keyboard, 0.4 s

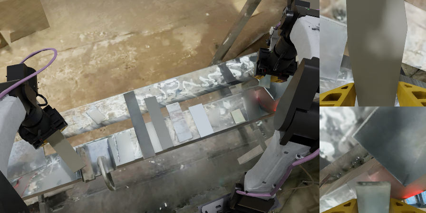R 312 730 395, -1 100 -1, 97 1 -23, 30. L -295 741 224, 0 100 -2, 73 1 69, 43. Camera 804, 0 92 38, 100 0 0

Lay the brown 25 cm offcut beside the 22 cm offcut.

R> a41 r1 s36 q9 x30 L> d53 r1 w21 e8 x43
